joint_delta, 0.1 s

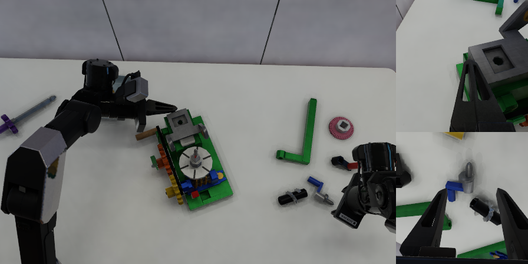R joints 2 89 -64 53 4 122, 242 -315 75, 15 5 -99, -87 49 -10, 53. L joints -14 127 -96 10 -62 43, 444 79 116, 11 -95 -28, -99 -11 -1, 0. Camera 71 4 894, 38 1 -93, 3 -100 0

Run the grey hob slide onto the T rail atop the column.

R504503567409502509471 L507503449557494511500
